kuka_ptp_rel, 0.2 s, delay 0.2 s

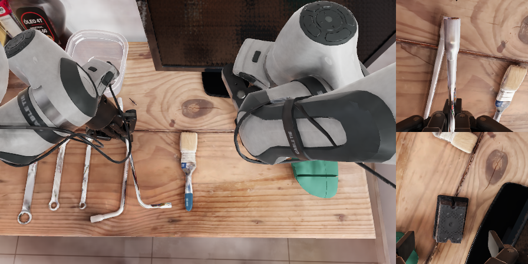R joints -39 9 46 -152 -14 164 -94, 440 -193 191, 9 6 -99, 92 38 11, 89. L joints -16 25 -1 -140 -50 153 18, 397 119 94, -15 -32 -93, 23 -93 28, 9. Camera 153 -60 884, 31 1 -95, 1 -100 0

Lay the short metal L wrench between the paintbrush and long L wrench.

R: PTP_REL {A1 -0.18, A2 -0.17, A3 -0.75, A4 0.45, A5 -0.24, A6 -1.41, A7 0.87}
R: GRIP(89.0)
L: PTP_REL {A1 0.42, A2 2.73, A3 -0.89, A4 2.04, A5 0.28, A6 -0.41, A7 2.93}
L: GRIP(0.3)
